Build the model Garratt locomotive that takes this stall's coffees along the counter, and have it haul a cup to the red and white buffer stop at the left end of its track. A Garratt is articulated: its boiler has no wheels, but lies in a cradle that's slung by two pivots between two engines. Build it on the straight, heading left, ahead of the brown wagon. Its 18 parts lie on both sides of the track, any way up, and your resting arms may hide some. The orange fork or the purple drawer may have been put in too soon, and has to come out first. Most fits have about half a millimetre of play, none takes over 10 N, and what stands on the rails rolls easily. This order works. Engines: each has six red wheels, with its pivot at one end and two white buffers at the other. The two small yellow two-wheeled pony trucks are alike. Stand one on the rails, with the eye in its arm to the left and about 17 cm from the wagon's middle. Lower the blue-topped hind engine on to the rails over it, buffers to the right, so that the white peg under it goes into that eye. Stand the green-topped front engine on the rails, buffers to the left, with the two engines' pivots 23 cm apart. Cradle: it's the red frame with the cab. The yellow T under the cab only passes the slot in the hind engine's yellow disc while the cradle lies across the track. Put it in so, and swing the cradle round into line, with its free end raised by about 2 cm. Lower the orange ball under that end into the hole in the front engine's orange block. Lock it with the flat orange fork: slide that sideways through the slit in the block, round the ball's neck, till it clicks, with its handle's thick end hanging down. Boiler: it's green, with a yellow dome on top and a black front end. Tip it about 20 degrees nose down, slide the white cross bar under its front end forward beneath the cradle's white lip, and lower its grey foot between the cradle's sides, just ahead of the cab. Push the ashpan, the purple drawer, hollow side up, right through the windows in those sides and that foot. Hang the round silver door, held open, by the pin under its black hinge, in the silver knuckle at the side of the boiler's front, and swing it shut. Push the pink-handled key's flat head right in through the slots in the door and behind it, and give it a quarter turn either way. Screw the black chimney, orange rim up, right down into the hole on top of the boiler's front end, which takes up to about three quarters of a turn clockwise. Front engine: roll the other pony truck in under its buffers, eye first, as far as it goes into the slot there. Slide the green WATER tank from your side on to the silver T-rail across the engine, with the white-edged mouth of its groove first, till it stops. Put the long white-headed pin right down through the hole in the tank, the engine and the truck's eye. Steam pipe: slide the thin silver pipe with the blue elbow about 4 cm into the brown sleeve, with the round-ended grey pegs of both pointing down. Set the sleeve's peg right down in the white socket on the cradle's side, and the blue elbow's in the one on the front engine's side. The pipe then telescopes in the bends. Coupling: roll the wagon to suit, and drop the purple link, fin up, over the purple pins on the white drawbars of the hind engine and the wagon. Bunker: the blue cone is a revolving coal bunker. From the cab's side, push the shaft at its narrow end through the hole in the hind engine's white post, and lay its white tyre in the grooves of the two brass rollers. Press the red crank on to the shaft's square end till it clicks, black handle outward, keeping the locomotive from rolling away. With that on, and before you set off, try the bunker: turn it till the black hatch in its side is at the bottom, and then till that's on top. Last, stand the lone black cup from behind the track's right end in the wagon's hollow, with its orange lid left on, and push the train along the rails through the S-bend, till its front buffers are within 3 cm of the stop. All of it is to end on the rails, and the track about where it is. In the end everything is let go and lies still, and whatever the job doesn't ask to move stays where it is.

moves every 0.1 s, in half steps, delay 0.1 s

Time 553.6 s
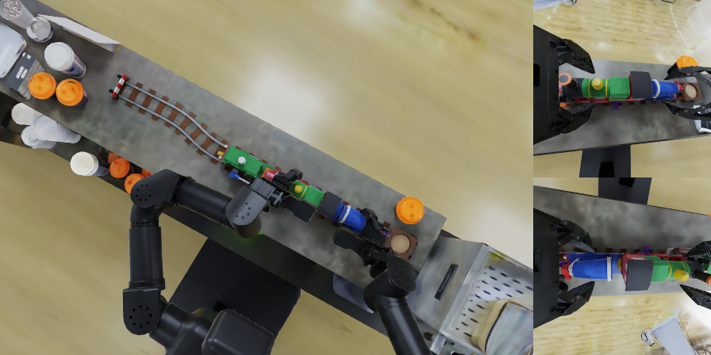C585 R571838246490593537544471585071e581735148 L523830272535593509454526415070e426778265

R499500506470500515500
R497502506470500517500
R499504506470500517500
R499504506470500515500
R497504506470498515500
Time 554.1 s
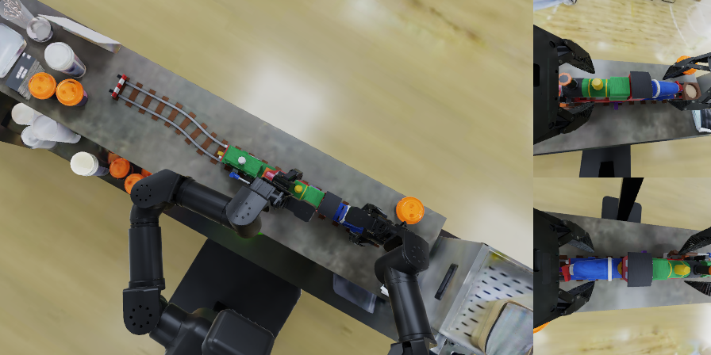C585 R571838245476597510546502589071e577738162 L523830272535593509454526415070e426778265

R493504505468498517500
R495508506474500513500
R495510508481500510500
R495506506489500505471
R495504508498500502471
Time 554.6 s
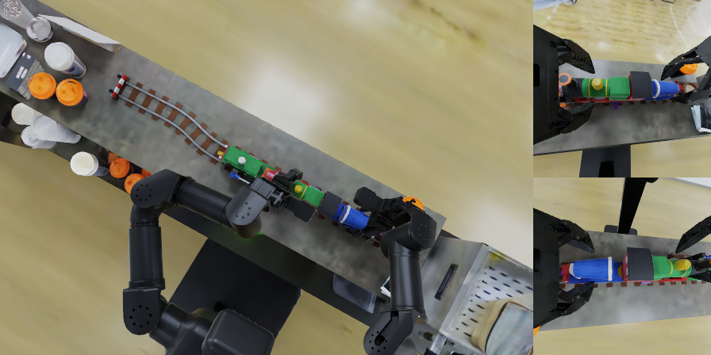C585 R571838245465593488544527586069e572746175 L523830272535593509454526415070e426778265

R494500503500500500475
R496500504500500500489
R494500501500500502493
R496500502500500502493
R496500502500500500493
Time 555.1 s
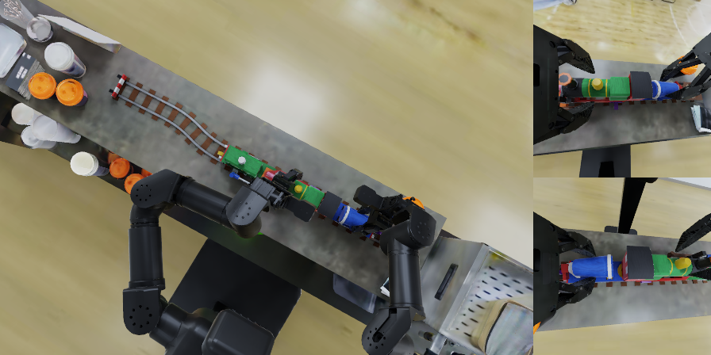C585 R571838245465593488544528586049e572747176 L523830272535593509454526415070e426778265

R496500504506500499490
R496500504511500495490
R498500502519500492504
R498500502523500488500e526474448
R500500498523500488490
